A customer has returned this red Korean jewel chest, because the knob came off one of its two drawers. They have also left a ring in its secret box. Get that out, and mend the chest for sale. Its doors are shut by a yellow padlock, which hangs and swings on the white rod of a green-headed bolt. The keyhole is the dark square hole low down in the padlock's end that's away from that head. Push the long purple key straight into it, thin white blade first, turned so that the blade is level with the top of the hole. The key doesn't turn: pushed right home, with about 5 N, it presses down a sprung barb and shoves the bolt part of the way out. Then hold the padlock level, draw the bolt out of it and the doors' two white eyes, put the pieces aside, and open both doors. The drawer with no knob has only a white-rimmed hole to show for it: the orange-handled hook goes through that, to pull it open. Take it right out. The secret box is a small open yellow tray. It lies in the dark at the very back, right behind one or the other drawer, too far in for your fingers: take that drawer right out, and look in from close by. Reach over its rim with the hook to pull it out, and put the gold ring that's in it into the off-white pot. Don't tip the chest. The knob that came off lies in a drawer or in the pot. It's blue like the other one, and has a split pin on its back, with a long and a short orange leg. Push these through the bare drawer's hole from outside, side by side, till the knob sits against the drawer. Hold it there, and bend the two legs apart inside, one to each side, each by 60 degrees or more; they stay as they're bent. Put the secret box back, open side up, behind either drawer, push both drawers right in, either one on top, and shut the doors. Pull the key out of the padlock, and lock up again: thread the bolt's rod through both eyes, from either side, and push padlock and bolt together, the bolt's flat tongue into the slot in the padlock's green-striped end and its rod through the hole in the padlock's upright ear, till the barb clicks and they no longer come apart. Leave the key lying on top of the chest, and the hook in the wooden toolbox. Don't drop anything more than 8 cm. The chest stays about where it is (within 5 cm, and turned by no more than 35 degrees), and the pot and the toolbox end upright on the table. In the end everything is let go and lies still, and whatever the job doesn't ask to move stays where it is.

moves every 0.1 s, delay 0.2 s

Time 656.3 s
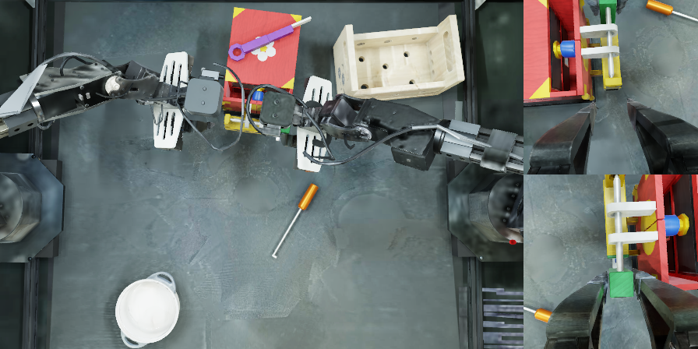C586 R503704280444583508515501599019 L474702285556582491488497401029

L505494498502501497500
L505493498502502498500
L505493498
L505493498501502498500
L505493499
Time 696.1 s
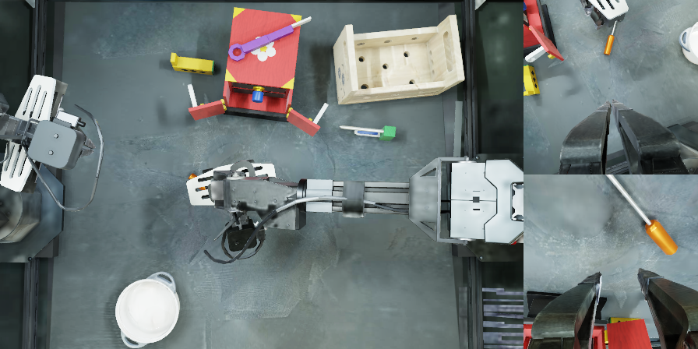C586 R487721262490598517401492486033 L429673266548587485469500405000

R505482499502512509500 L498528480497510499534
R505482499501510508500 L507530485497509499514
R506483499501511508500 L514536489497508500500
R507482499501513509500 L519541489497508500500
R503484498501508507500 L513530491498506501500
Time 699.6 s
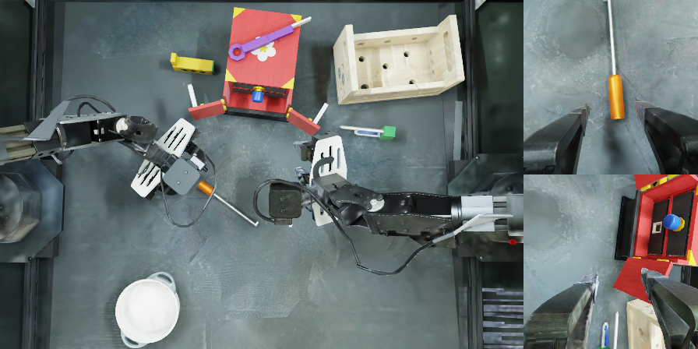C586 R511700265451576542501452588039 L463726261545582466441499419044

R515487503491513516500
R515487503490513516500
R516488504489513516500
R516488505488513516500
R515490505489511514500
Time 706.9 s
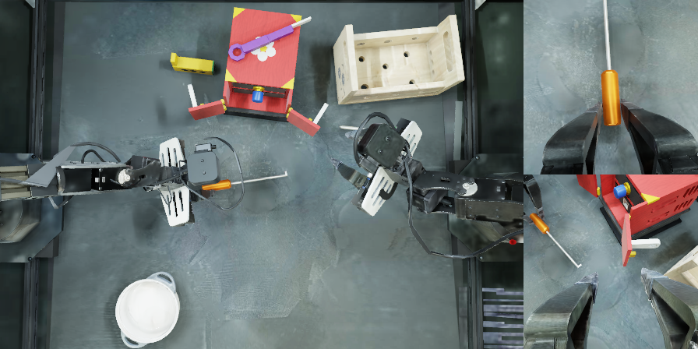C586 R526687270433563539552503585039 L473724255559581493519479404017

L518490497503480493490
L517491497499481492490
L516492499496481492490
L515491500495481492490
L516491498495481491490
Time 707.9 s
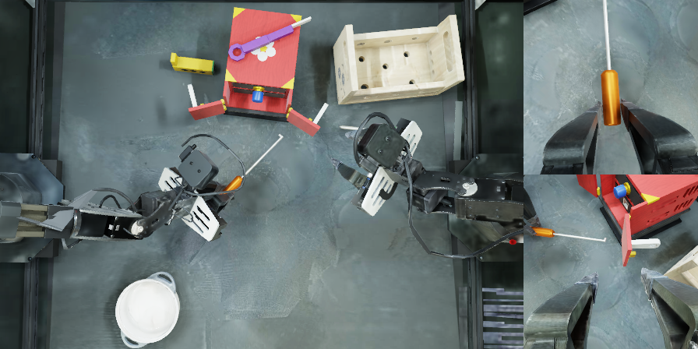C586 R526687270433563539552503585039 L484721253565572523566461436017

L514491497495483490490
L514491498495483490490
L514491497495484489490
L514490497495484489490
L513491497495484488490
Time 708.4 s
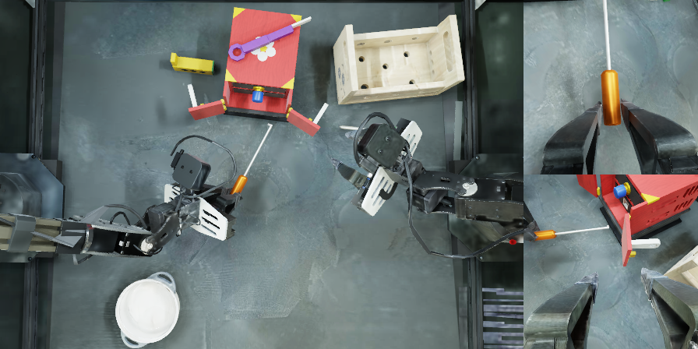C586 R526687270433563539552503585039 L488720253566567534575447461017

L513490498496484488490
L513490497496484488490
L513490497496484488490
L512491503498490491490
L510492508500496495490
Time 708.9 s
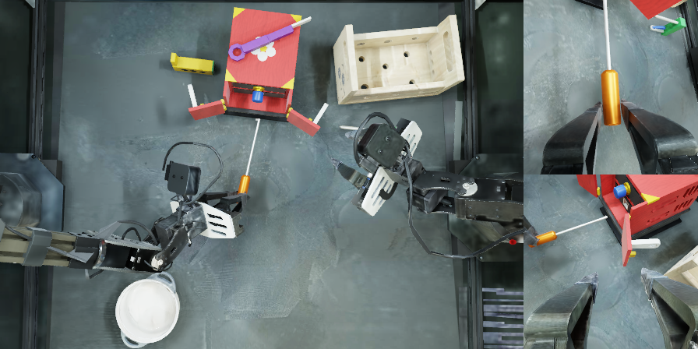C586 R526687270433563539552503585039 L491718253565561545573433486017

L508493511501499497490
L507493511
L507493510
L507493509
L506494510
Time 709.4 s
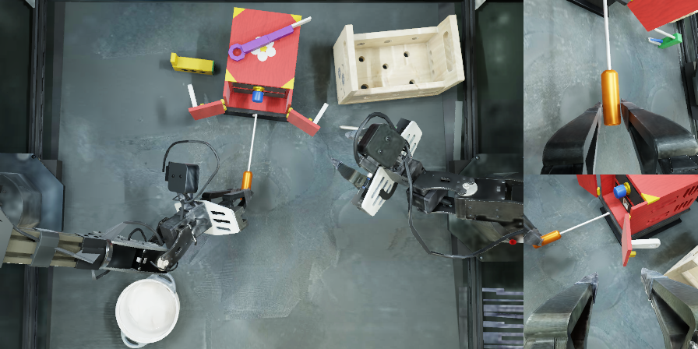C586 R526687270433563539552503585039 L493717255564560548571430492017

L507493511
L506493511
L505493509
L505493506
L505493504
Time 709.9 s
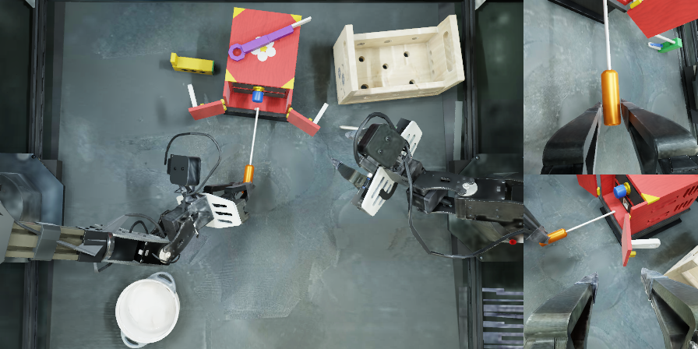C586 R526687270433563539552503585039 L494717258565560548571430492017

L504493503
L504493503
L504493503
L504494503
L504494502
L503495501
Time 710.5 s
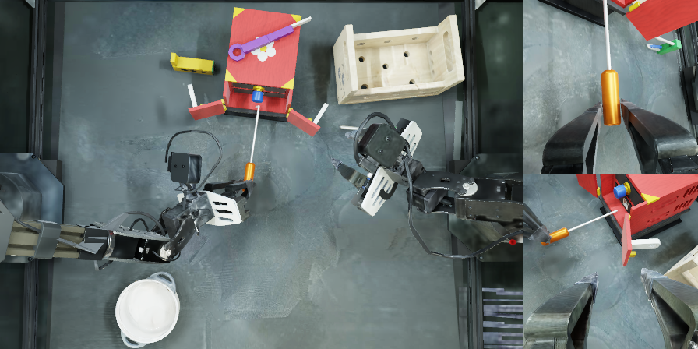C586 R526687270433563539552503585039 L494717259565559548570429492017

L502496500
L501498500
L501498500
L501498500
hold
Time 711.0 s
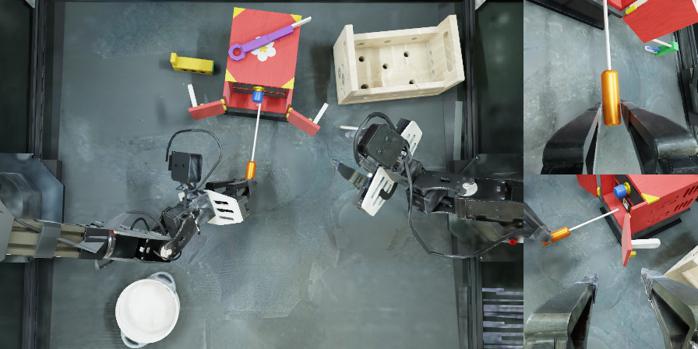C586 R526687270433563539552503585039 L495716259565558548570429491017

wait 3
L500500502
L501499505
L500500506
L500501507499499500490
L500500507
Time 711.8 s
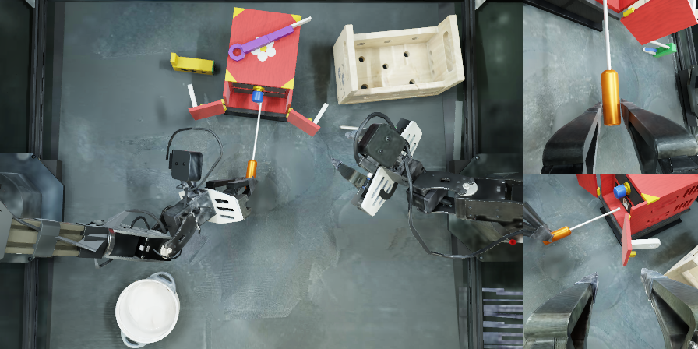C586 R526687270433563539552503585039 L495716260566558549569428492017

L500501506500499500490
L500500504
hold
hold
hold
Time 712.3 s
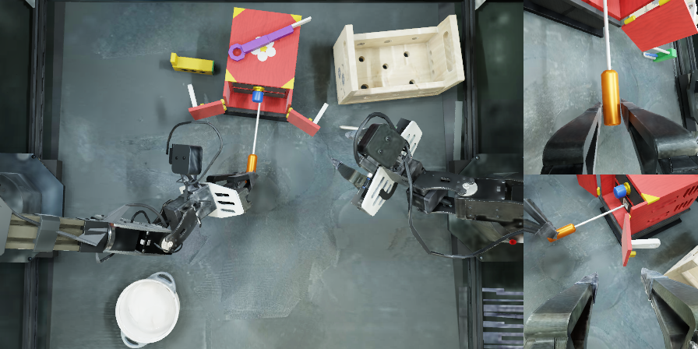C586 R526687270433563539552503585039 L495715262565558549569428493017

hold
L499502501
L499502501
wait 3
L499502500
L499503500
L498503500
L498504500
L498504500
L498504500
L498504500
L498504500
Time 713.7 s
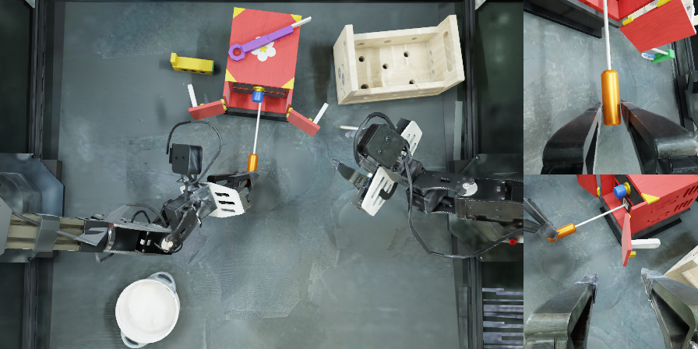C586 R526687270433563539552503585039 L495715262566557549568427493017

L498503500
L498503500
L498503500
L498502500
hold
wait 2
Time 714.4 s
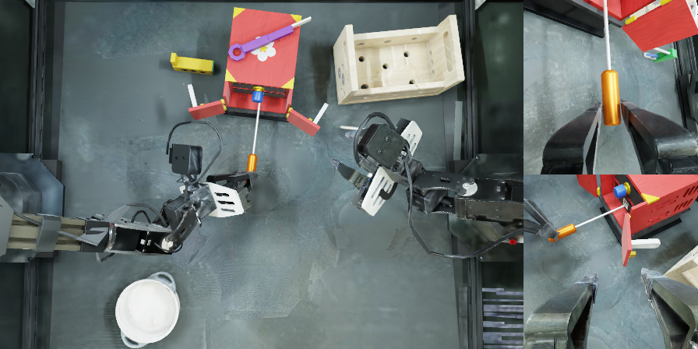C586 R526687270433563539552503585039 L495716263565558549569428493017

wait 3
L501499503
L502499507
L502499507
L501499508
L501498507
L502498507
L502498507
L502498508
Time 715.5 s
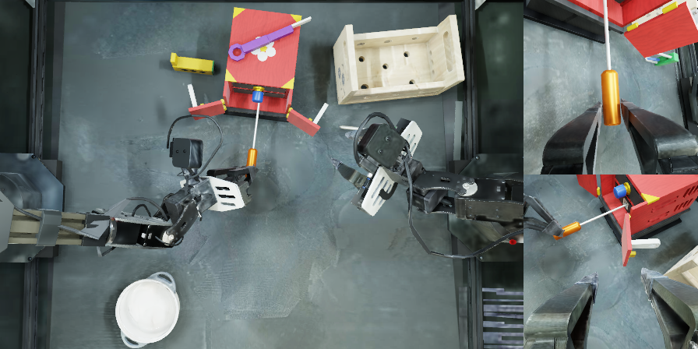C586 R526687270433563539552503585039 L495716265565558549569428493017

L502497508
L502497505
L502497502
L502497501
L502497501
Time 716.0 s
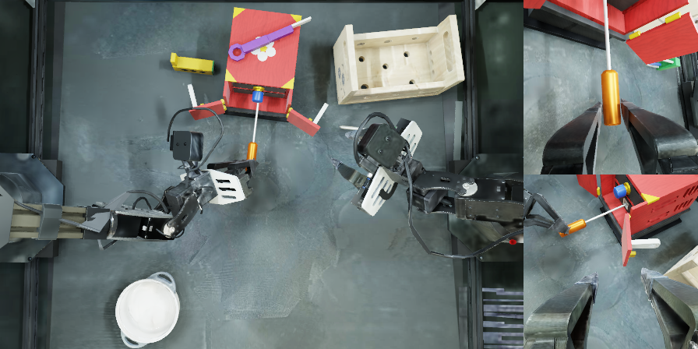C586 R526687270433563539552503585039 L495716268565558549570428493017

L502497501
L502497500
L502497500
L502498500
L502498500
L502498500
L502497500
L501498500
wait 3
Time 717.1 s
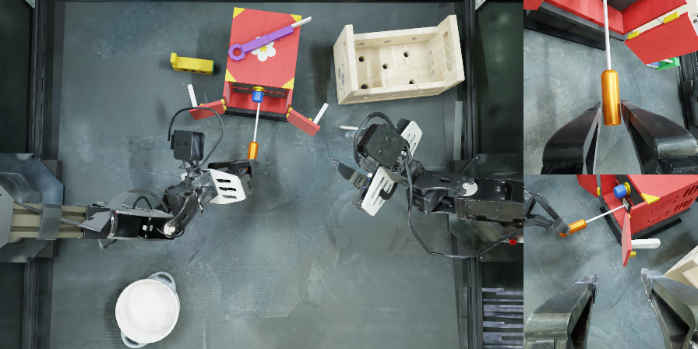C586 R526687270433563539552503585039 L496716268565558549569428492017

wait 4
L499501500
L497503500
L496504501
L493507501
L493507501
L494506501
L495505500
L495505500
